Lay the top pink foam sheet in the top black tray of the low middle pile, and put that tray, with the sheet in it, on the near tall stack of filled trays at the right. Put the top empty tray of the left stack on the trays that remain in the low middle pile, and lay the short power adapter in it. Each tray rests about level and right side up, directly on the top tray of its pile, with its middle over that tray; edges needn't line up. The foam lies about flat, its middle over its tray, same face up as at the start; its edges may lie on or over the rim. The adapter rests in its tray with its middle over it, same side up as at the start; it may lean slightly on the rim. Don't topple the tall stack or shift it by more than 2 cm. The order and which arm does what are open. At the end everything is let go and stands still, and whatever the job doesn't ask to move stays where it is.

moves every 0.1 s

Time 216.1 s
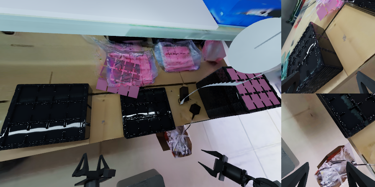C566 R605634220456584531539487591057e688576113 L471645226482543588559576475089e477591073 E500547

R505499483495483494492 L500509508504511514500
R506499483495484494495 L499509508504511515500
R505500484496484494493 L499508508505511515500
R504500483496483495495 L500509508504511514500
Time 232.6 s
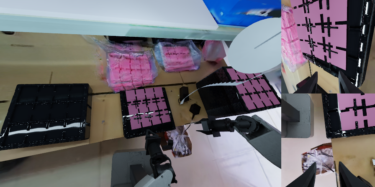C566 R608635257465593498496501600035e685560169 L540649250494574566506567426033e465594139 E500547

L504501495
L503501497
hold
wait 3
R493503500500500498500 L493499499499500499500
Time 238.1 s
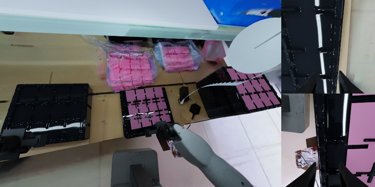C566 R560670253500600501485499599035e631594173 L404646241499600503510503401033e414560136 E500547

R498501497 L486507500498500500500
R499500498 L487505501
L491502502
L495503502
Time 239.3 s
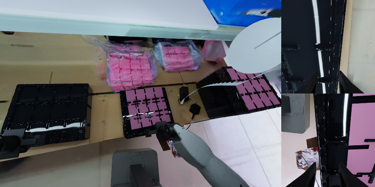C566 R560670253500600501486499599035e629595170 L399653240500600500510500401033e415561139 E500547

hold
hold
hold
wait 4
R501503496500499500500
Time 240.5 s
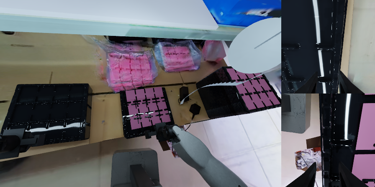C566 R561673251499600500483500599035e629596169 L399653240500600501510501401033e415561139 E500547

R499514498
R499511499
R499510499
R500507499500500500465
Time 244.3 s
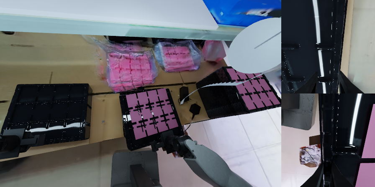C566 R565660239499600500477500597012e641592162 L399653240500600501510501401033e415561139 E500547

R522482448499493500490
R523480445499493500490
R524479444499493499490
R525479444499493499490
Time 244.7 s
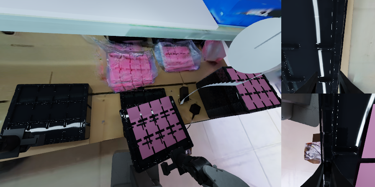C566 R574651217499600500467499594012e659583149 L399653240500600501510501401033e415561139 E500547

R528477448499494499490
R530474450499494499490
R534470457499495499490
R538467463499497500490
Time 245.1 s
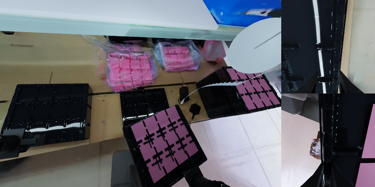C566 R586640199499600499461500592012e675569140 L399653240500600501510501401033e415561139 E500547

R543464471
R546462475
R550459482499501499490e547433494
R553456485e549421500
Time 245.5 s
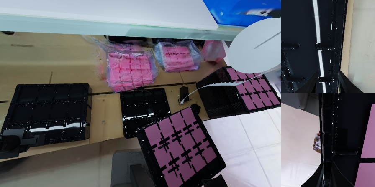C566 R600628196499600501462498593012e690551138 L399653240500600501510501401033e415561139 E500547

R558455487498502499490e553403512
R564453490497502499490e560373540
R545462493498500501490e543405522
R566460491496502496490e463488391
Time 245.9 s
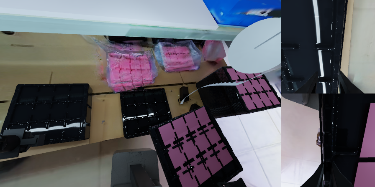C566 R612620195500600501464499593012e699536137 L399653240500600501510501401033e415561139 E500547

R548465495498500500490e449511385
R562461496e413535354
R584460495498504499490e397540351
R607458497498504497490e386544359
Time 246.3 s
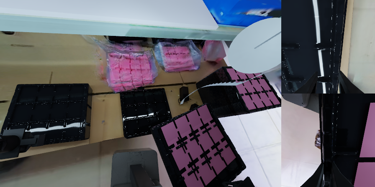C566 R614615198494600500462497593012e693540123 L399653240500600501510501401033e415561139 E500547

R629458499498504495490e393538375
R647459497497505493490e402532391
R662462496497505493490e412528408
R672465493496504492490e425524427
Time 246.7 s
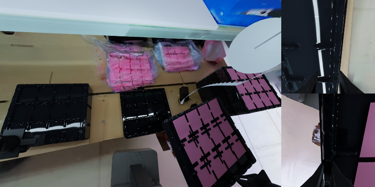C566 R624610204493600503462495592012e683546110 L399653240500600501510501401033e415561139 E500547

R677468492496504493490e440521445
R678471493496504494490e457517465
R667475498497504495490e478513486
R647481503498504497490e497508505
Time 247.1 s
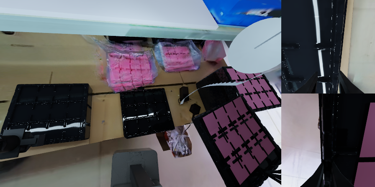C566 R660604208498600500462499593012e673551100 L399653240500600501510501401033e415561139 E500547

R616487515499504498490
R576493527500503500490
R542497539500500502490
R543495543
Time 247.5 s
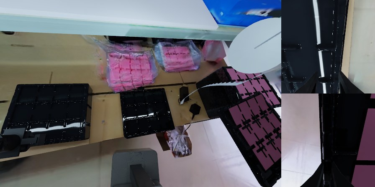C566 R696602215499600498466502594012e680551110 L399653241500600501510501400033e415561139 E500547

R544495549501503499490
R540495551501503500490
R535496554501503500490e536474551
R533495556502504500490e537465552
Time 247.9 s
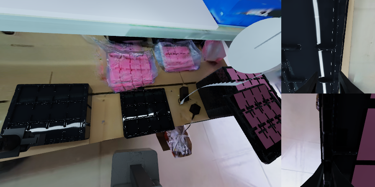C566 R711602236499600499470501595012e692546130 L399653241500600501510501400033e415561139 E500547

R536494559501504499490e536459558
R540495563500504499490e534456566
R543493570501505499490e532452574
R547490575501506498490e527450581
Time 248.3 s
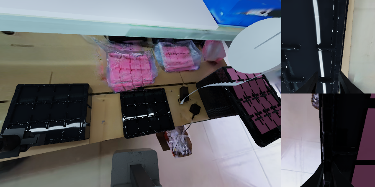C566 R718605250498600497473503596012e700536146 L399653241500600501510501400033e415561139 E500547

R542487565502505498490e519460569
R539486556502505498490e513470559
R538486548502505498490e508479552
R538486544502505498490e504488548
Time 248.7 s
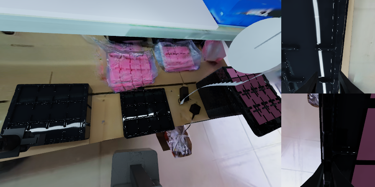C566 R722606260498600496474503597012e702532157 L399653241500600501510501400033e415561139 E500547

R545485558502506498490e493508564
R549487570503507499490e482523581
R554490581502507499490e471532600
R551503579502507499490e467534602
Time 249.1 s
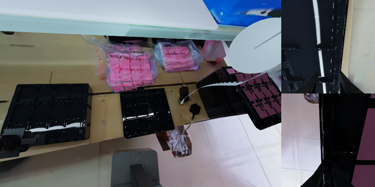C566 R728605266499600498477502597012e702533164 L399653241500600501510501400033e415561139 E500547

R546515577501506500490e464535605
R539520572501505500490e465532600
R532524568501504500490e466528594
R526525563501503500490e468524588
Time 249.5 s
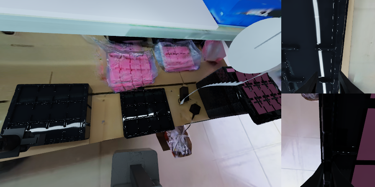C566 R734609272499600498480502598012e698538172 L399653241500600501510501400033e415561139 E500547

R520526558e469521581
R515521552e473517572
R511516547e476512562
R508510540501501500522e481508552
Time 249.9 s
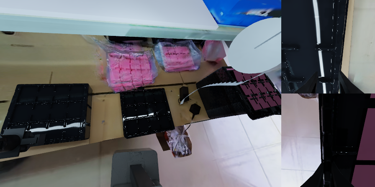C566 R737613278499600498481502598012e694542181 L399653241500600501510501400033e415561139 E500547

R505505532501501500522e485505541
R503502524501500500519e489502530
R501499516e493501519
R499499508
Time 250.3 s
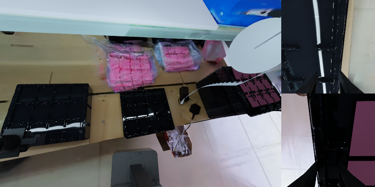C566 R739614287500600499482501598033e690543191 L399653241500600501510501400033e415561139 E500547

R499499502
hold
hold
hold
R500494499
